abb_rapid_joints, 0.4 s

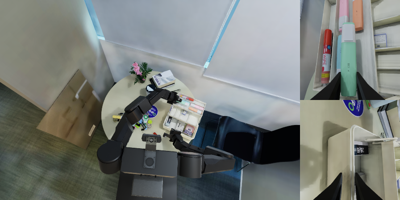R joints -16 50 76 -112 16 -16 44, 310 -165 80, 76 24 -60, 65 -26 72, 19. L joints 62 10 -58 38 -8 -56 0, 532 -202 185, 8 -73 -68, -85 30 -43, 22. Camera -102 0 1388, 46 3 -89, 8 -100 1
T_ROB_R: MoveAbsJ [-15.8,50.0,76.1,-112.0,15.5,-15.7,43.9], vmax, fine, tool0;
T_ROB_R: g_MoveTo 19.4;
T_ROB_L: MoveAbsJ [62.4,10.0,-58.0,38.1,-8.3,-56.2,0.2], vmax, fine, tool0;
T_ROB_L: g_MoveTo 22.0;

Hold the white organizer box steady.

T_ROB_R: MoveAbsJ [-15.6,50.4,75.9,-111.7,15.0,-15.6,43.2], vmax, fine, tool0;
T_ROB_R: g_MoveTo 12.7;
T_ROB_L: MoveAbsJ [62.9,10.3,-59.4,37.3,-8.0,-56.0,0.2], vmax, fine, tool0;
T_ROB_L: g_MoveTo 32.5;
